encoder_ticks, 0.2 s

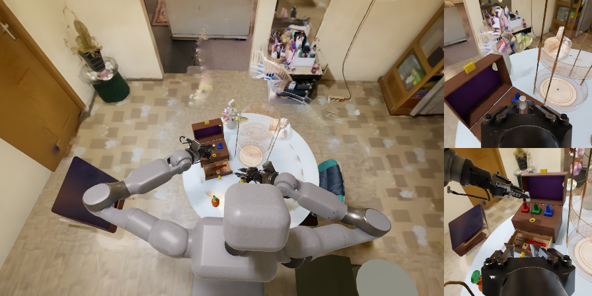R joints 1 18 -39 137 103 -36 20, 379 -18 218, 41 67 -62, 72 -65 -23, 31. L joints -29 -23 67 -121 -99 31 -21, 529 115 204, 62 -44 -64, -58 -81 0, 13. Camera -93 43 1331, 48 2 -88, 5 -100 0
2054,2254,1606,3608,3224,1635,2270,31,1722,1789,2806,673,918,2402,1810,13

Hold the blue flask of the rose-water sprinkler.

2040,2118,1585,3563,2945,1695,1903,32,1722,1789,2806,673,918,2402,1810,0
